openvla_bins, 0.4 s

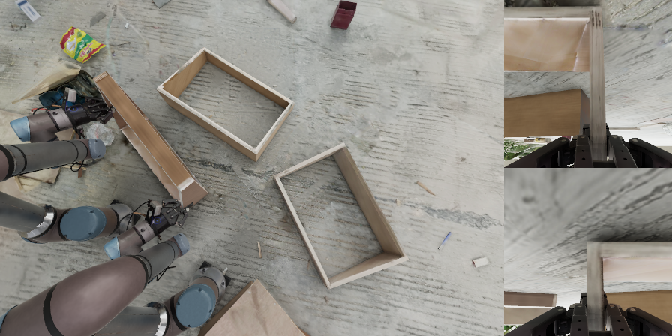R -267 148 956, 67 -45 60, -64 -76 15, 19. L -565 -261 944, 67 -45 60, -64 -76 15, 19. Camera 1038, 0 -19 -98

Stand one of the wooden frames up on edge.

126 129 129 127 128 128 158 125 131 129 127 128 128 156
